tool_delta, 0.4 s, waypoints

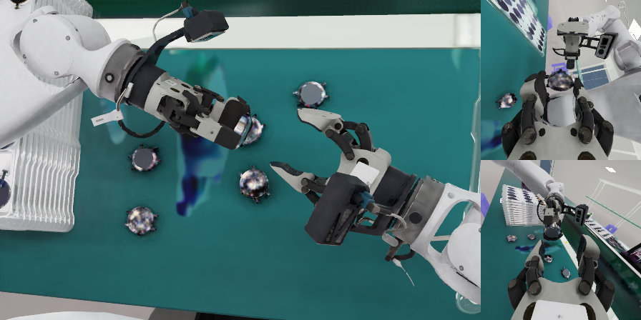R -57 606 126, -86 -1 51, 48 -37 80, 65. L -125 630 141, 87 15 -47, -6 -92 -40, 46. Camera 859, -18 97 16, 98 19 0

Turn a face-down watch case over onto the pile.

R471568432475489500501 L467459507549474507456
